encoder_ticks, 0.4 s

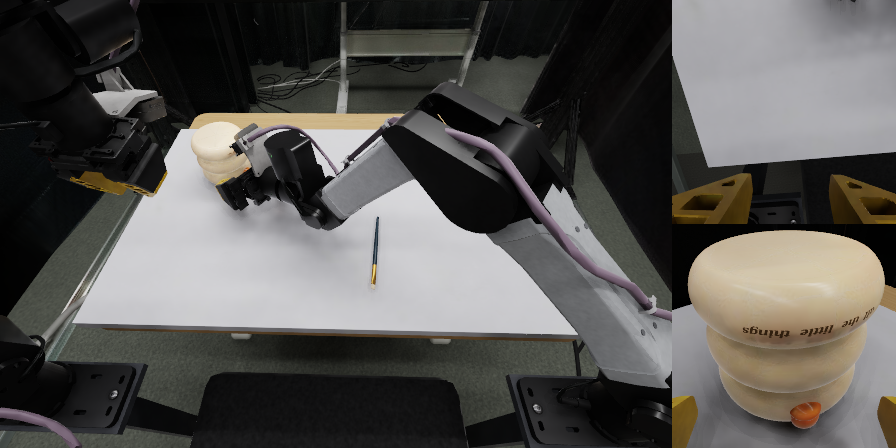R joints 53 148 92 40 0 -1, 401 178 41, 59 77 -26, 80 -61 0, 93. L joints -28 78 73 -80 -2 -21, 212 244 187, 9 0 -100, -11 -99 -1, 37. Camera -58 -26 463, 61 3 -79, 3 -100 -1
2647,3730,3098,2507,2051,2037,93,1726,2939,2877,1139,2027,1804,37

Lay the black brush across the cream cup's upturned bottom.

2631,3552,2858,2596,2055,2041,94,1726,2939,2877,1139,2027,1804,38
